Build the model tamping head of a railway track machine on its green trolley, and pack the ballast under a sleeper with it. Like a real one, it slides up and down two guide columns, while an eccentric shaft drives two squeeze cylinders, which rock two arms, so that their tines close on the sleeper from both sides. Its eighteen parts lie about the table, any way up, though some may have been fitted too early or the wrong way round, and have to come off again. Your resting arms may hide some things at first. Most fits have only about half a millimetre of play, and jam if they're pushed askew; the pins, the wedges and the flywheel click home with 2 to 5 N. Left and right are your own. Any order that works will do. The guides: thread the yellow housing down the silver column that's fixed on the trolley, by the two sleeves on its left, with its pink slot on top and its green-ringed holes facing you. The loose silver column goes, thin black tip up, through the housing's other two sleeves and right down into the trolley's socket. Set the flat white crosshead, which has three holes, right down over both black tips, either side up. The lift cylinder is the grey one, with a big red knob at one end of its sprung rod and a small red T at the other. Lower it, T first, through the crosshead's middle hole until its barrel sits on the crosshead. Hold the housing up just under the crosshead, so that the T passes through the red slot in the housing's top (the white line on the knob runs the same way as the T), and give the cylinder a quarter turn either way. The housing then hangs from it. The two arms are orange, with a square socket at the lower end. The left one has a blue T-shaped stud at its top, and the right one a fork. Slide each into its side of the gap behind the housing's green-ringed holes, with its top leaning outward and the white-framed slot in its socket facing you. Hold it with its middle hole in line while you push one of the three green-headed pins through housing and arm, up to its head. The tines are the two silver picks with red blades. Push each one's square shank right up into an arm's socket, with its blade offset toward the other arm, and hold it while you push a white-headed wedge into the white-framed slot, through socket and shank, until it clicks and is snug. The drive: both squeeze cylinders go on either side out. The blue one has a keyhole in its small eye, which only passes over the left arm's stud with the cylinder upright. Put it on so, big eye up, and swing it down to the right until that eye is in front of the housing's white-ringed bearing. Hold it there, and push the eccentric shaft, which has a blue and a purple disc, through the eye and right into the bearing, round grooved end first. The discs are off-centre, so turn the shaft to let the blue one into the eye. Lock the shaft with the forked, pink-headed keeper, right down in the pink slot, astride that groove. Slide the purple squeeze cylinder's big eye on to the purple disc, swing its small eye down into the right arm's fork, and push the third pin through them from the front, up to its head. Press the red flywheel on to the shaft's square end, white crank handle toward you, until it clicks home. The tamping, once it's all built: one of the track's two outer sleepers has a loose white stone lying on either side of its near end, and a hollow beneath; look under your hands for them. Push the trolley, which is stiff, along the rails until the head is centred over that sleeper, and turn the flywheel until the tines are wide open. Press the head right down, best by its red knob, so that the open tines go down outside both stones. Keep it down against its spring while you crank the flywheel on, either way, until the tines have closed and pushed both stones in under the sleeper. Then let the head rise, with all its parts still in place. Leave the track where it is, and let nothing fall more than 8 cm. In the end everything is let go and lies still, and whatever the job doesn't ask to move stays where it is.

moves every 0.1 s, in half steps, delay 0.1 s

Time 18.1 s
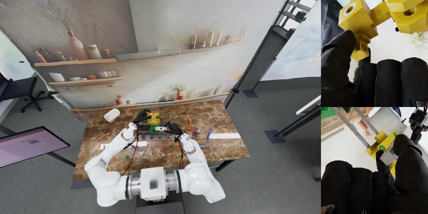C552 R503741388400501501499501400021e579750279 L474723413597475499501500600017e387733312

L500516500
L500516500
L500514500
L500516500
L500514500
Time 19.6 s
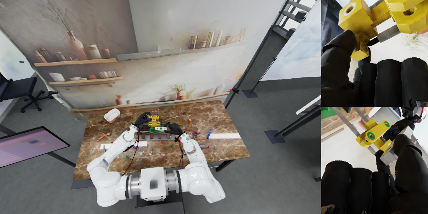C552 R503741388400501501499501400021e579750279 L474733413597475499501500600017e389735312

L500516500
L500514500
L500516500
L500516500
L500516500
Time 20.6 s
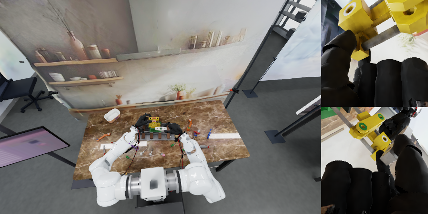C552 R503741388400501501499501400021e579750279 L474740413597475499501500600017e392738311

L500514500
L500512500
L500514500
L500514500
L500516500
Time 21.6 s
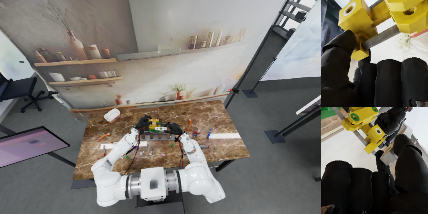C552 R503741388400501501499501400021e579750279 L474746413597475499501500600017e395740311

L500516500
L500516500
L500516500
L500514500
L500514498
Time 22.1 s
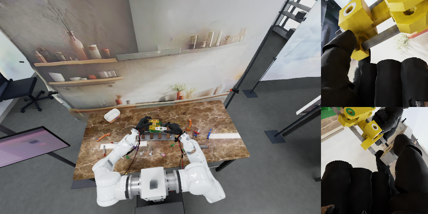C552 R503741388400501501499501400021e579750279 L474750413597475499501500600017e396741312

L500514498
L500516500
L500518500
L500516500
L500516500
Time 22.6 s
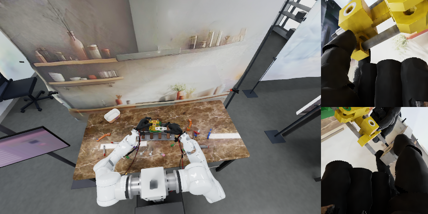C552 R503741388400501501499501400021e579750279 L474753413597475499501500600017e397741312

L500516500
L500516500
L500514500
L500516498
L500514498
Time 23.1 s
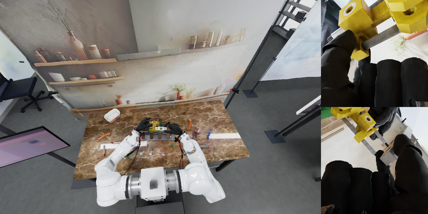C552 R503741388400501501499501400021e579750279 L474756413597475499501500600017e399742312

L500510500
L500506500
L500504500
L500504500
L500504500
L500504500
hold
L500500500
hold
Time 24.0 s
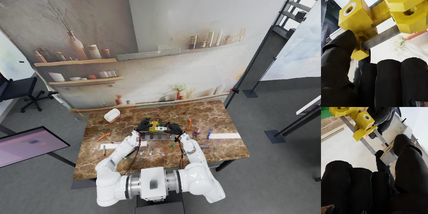C552 R503741388400501501499501400021e579750279 L474757413597474500501500600017e400742312

hold
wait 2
L500500500500500500516
L498498498500500500516
L498498498500500500513
hold
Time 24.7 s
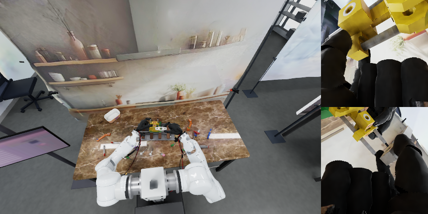C552 R503741388400501501499501400021e579750280 L474757413597475500500501600026e399742312

hold
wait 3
R488480519 L488488501
R476460538498498500490 L474478502
R470446545 L468474503
R467454551500496502490 L462476501
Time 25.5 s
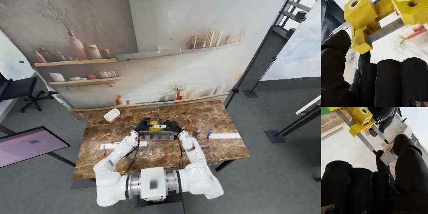C552 R501736393400501501499499400021e577751286 L471755413597475500501501600027e397741311

R463466557498496502490 L456478500
R465474555 L454482500
R477480534 L472488501
R481496528498498502490 L476494500
R481506528 L476496498
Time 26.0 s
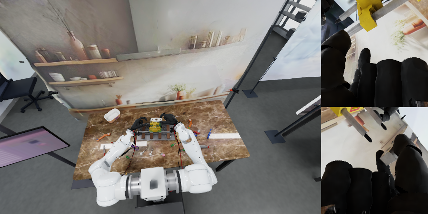C552 R494730404400500499501498400021e572752301 L462751412597475500501501600027e391739309

R479506528 L472496499
R482504522 L478500500
R486504519500498500490 L482500500
R489504515 L484500501
R491502513 L486500501
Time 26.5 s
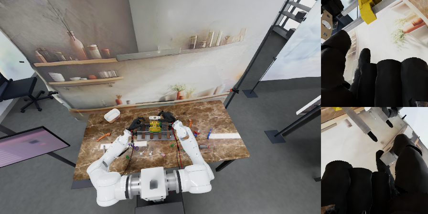C552 R491731410400500498502497400021e569752306 L457751412597475499501500600027e389737308

R489502511 L486500501
R489502513498498500490 L486500501
R491502511 L488500501e503506494
R495500506 L492500501e505508494
hold
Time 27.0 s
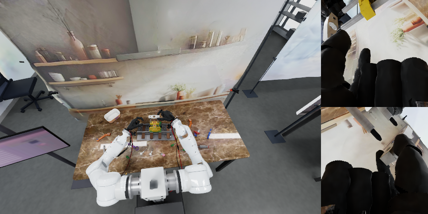C552 R489732413400500497503496400021e567752309 L454751412597475499501500600027e388737307

hold
hold
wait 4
R498506500500500502490
R498512502498500504490
R500518502
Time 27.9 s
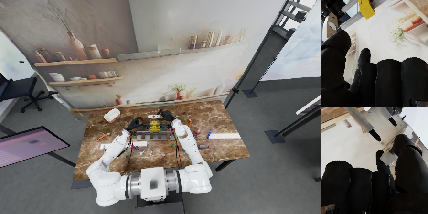C552 R488732413400499497503496400021e567752309 L454751412597475500500500600027e389738307

R502518500496502502490
R502512500
R500506500
hold
hold
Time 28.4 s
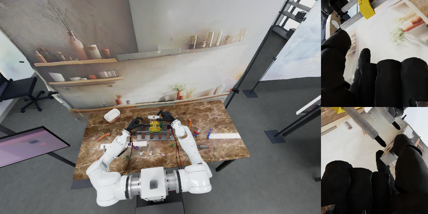C552 R488735413400498497503494400021e566752309 L454751412597475500500500600027e389738307

hold
R502508500
R502514500
R502512500
R500512500
R500514500
R500512498
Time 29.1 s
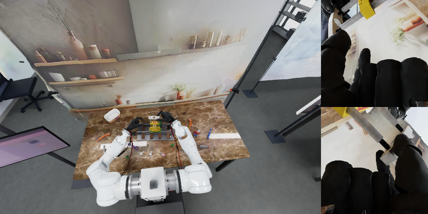C552 R488737413400498498503494400021e566753308 L454751412597475500500500600027e389738307

R502512500
R502516500
R502516500
R502514500
R502514500
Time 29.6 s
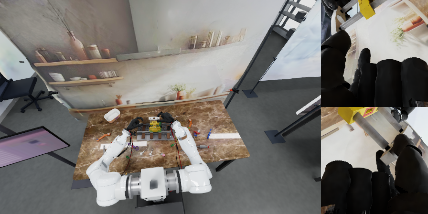C552 R488739413400498497503494400021e566753307 L454751412597475500500500600027e389738307

R502512500
R502508500
R502506500
R502506500
R502506500
R502506500
R502504500
R500500500
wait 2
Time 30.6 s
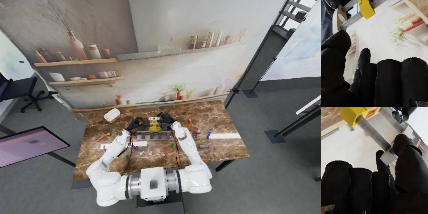C552 R488740413400498498503494400021e566753307 L454751412597475500500500600027e389738307

hold
hold
R500500500500500500515
R500500500500500500515
R500500500500500500513
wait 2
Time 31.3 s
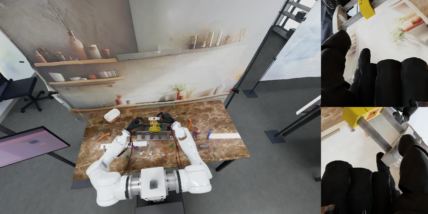C552 R489741413400498498502494400030e567753307 L454751412597475500500500600027e389738307

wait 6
R522474498502500500510
R542448498500500498510
R563474494501502488505
R566510484504500480500
R564534480500500478500
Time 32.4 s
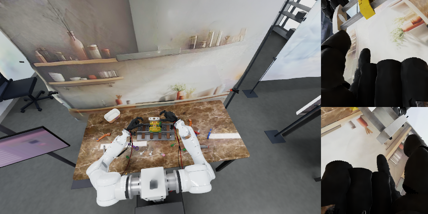C552 R497735412400502497502495400038e572751306 L454751412597475500500500600027e389738307

R562536479500500478500
R560538479502500478500
R562542477500500478500
R562544477500500476500
R562542477500502476500
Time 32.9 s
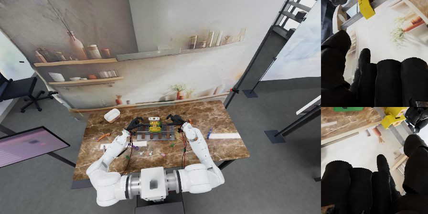C552 R512744406402521497502495400038e583746299 L454751412597475500500500600027e389738307

R562542477500502478500
R560542477500500478500
R562542479500500476500
R562542477500500476500
R562542477500500476500
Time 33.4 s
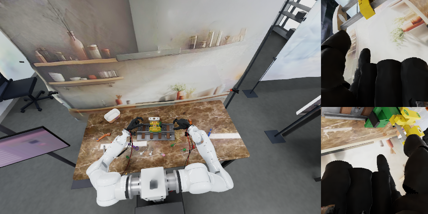C552 R527754401408540497501496400038e592740291 L454751412597475500500500600027e389738307

R562542477500500478500
R562540477502500478500
R562542477500500476500
R564544478500502476500
R562542477500502478500
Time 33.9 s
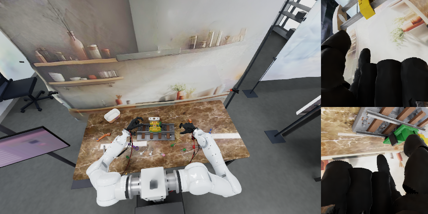C552 R541764396418558498501497400038e598733285 L454751412597475500500500600027e389738307

R562544475500500478500
R564542478500500478500
R564542478500500478500
R562542477500500476500
R562542477500502476500
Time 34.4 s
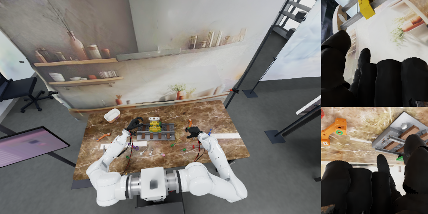C552 R556774390431572499500499400038e602728278 L454751412597475500500500600027e389738307

R562540477500502478500
R562542475500500478500
R562542475500500478500
R562542475498500478500
R562540475500502478500
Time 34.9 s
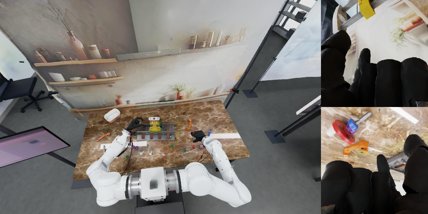C552 R571784385447585500500500400039e603725273 L454751412597475500500500600027e389738307

R562540477500502478500
R558540477500502480500
R539526485499500486500
R531520489499500490500
R531518491501500488500
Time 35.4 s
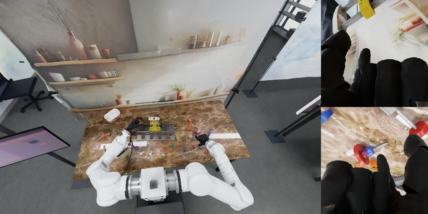C552 R583792380461592500500500400039e603722270 L454751412597475500500500600027e389738307

R531520489499502488500
R525516490499502492500
R521514492501500494500
R519512494501500494500
R517510493
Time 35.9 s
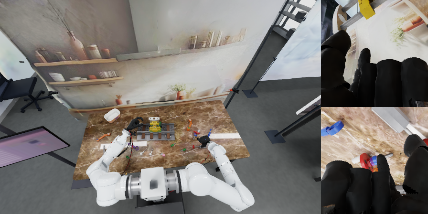C552 R589795379468595501500501400039e603722269 L454751412597475500500500600027e389738307

R515510493499500494500
R517510493499500494500
R514510495501502494500
R510508495
R502504496
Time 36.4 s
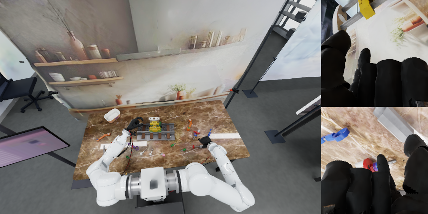C552 R592797378472596501500501400039e603721269 L454751412597475500500500600027e389738307

hold
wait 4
R498522496
R495536493
R493538493498500500500
R494528497
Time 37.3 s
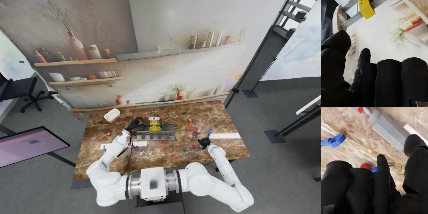C552 R592802376472596501499501400039e603723269 L454751412597475500500500600027e389738307

R496522502
R496520500
R496516500
R498512500
R498510502
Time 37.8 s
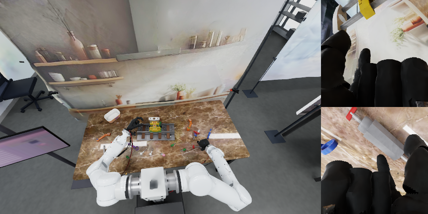C552 R591807376473596500500500400039e602725270 L454751412597475500500500600027e389738307

R498512502
R498514502
R498512502
R500506502
hold
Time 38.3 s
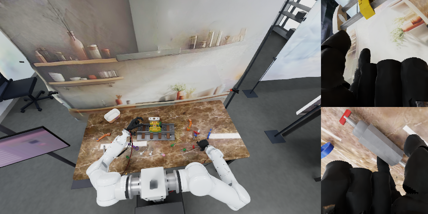C552 R590810376473596500500500400039e601726271 L454751412597475500500500600027e389738307

hold
hold
hold
R498498502500500500460
R498498502498500500460
R498498502500500500480
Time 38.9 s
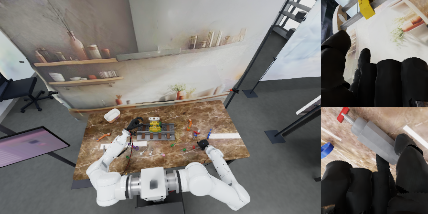C552 R590810376473596500499500400023e601726271 L454751412597475500500500600027e389738307

R498498502500498502480
R500498502500498502480
hold
hold
hold
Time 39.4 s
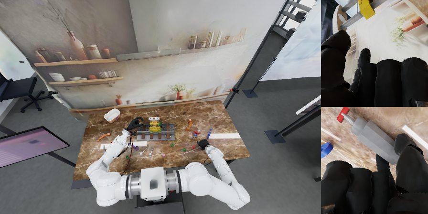C552 R590810376472596500500500400023e601726271 L454751412597475500500500600027e389738307

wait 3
R496470502502502500490 L512512501500500498507
R490440503502502502490 L522526502502500498507
R490422505504502504490 L528534503
R494452501 L516522501
R486458503506504505490 L516520501
R471450505509506511490 L520526502
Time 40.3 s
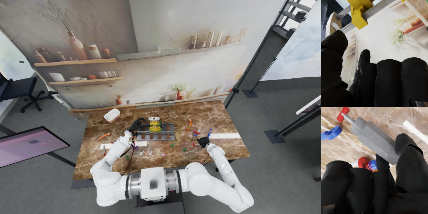C552 R588797377469595502498502400023e602722268 L458756413597474499500499600033e394741309

R465434511513508515490 L528534503
R479460506507506509490 L518522502
R479460506507506509490 L506506503
R469450509509508513490
R463436513511508515490
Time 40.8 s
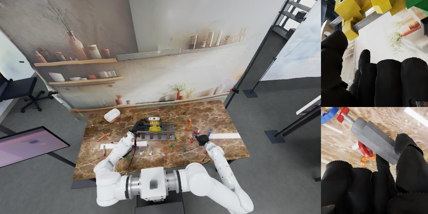C552 R581785379460591511492509401023e600723263 L462761413597474499500500600033e398742310

R477460506507504509490 Le507508495
R475460508507506509490 Le509508495
R467452509509508515490
R457438514513508517490
R475460510509506509490
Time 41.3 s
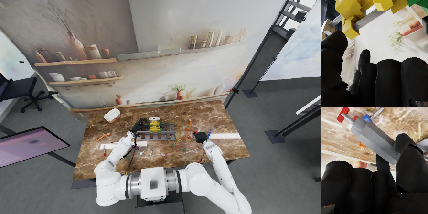C552 R573773382450584520485515402023e597726260 L462760413597474499500499600033e399743310

R473460510509506511490
R465450513511508515490
R456438516513510517490
R471460509507506511490
R467462507507504513490
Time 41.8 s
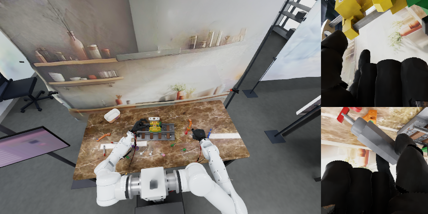C552 R565761385443576531477521405023e593730259 L462760413597474499500499600033e399743310

R461454511511508517490
R450442516512510519490
R467464509507506513490
R465464509509504513490
R459458512511508517490
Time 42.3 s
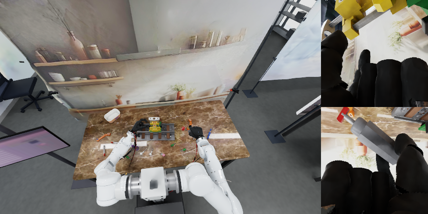C552 R556751388436566540468524408023e590734260 L462760413597474499500499600033e399743310

R444444515512508521490
R463464511507504513490 Le509508495
R463466511507504513490 Le509508495
R457458514511508517490
R442448515512508521490
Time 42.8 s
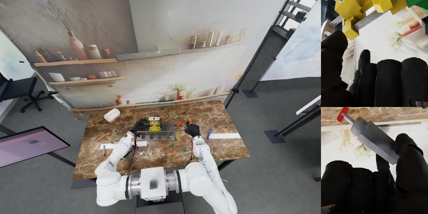C552 R547742391431553549459526413023e586740263 L462761413597474499501499600033e400744309

R461466511509504515490
R461468511507504515490
R454462516508508519490
R438452517512508523490
R457468510509504515490
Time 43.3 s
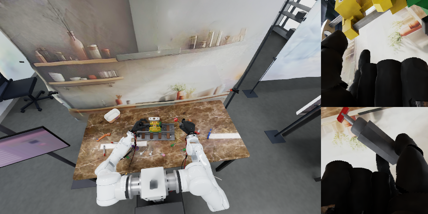C552 R536732395427538557449526418023e579747269 L462760413597474499500499600033e400744309

R455472510507504515490
R448466515508508519490
R432460518510506525490
R457476512507502517490
R457478512507502515490
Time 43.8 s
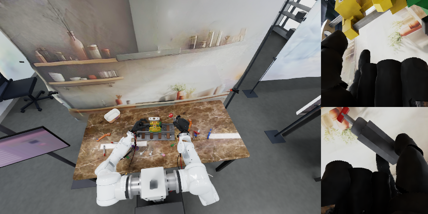C552 R524724398426522563441523423023e568754277 L462760413597474499500499600033e400744309

R446474517506506519490
R430468520508504525490
R453478514507502517490
R455484514505502516490 Le509508495
R444484519506504521490 Le509508495
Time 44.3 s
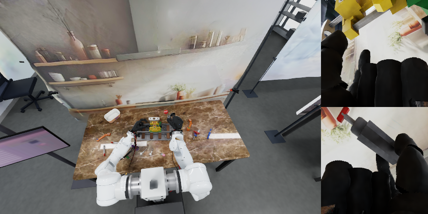C552 R512718402426507567435518426023e556758284 L462761413597474499501499600033e400744309

R428480522508504523490
R453490514503502514490
R451494514503500514490
R442494519506502519490
R428494520506500523490
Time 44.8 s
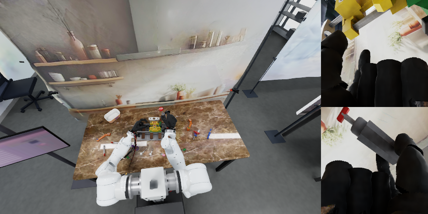C552 R499715406428492569430511429023e542760288 L462760413597474499500499600033e401745308

R451498514503500514490
R461502511501500510490
R465502511501500510490
R461504511501498510490
R469504509503498508490
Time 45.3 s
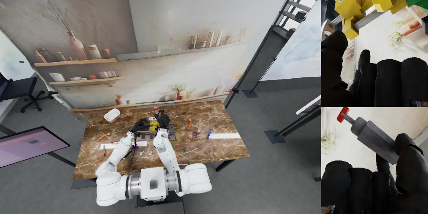C552 R488714410430481569429505430023e530759290 L462760413597474499500499600033e401745308

R475504506501498506490
R482502504499500506490
R484500505e501500514
R484500505502500504490e507500517
R484500505502500504490
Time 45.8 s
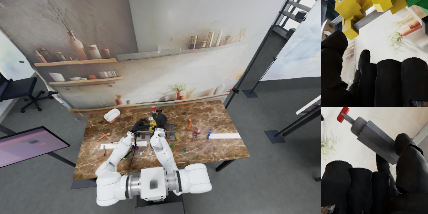C552 R483715412431477569429501430023e526758292 L462760413597474499500499600033e401745308

R482502504
R488500501
R494498499 Le508506497
Re509502507 Le508506497
Re509502507
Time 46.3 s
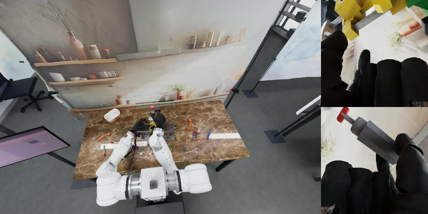C552 R481716412432475569429500430023e526758293 L462761413597474499501499600033e401746308

hold
hold
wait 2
R502506502500498502490
R502512502500496504490
R504516504498496504490
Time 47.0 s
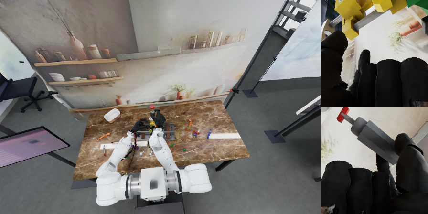C552 R480716412431474568430500429023e527758294 L462760413597474499500499600033e402746308

R506520505496496504490
R504514502
R504508500e512502505
Re511502507
hold
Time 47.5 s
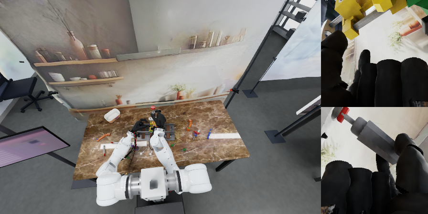C552 R481718413430474567432497427023e528758293 L462760413597474499500499600033e402746308

hold
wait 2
R500506500
R500512500
R498514502
R500518502
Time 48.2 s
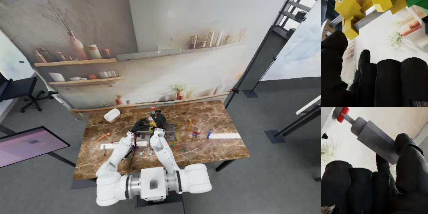C552 R481719413430474566432497427023e529758294 L462760413597474499500499600033e402746308

R502518500
R502516500
R502516500
R502518500
R502518500
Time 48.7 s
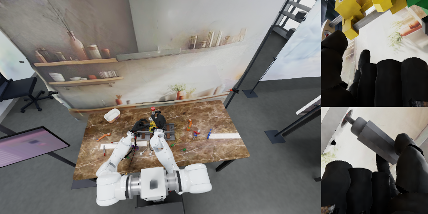C552 R481722413430474566432497427023e529758293 L462760413597474499500499600033e402746308

R502518502e510502503
R502518502e510502503
R498514500
R498512500
R498516500
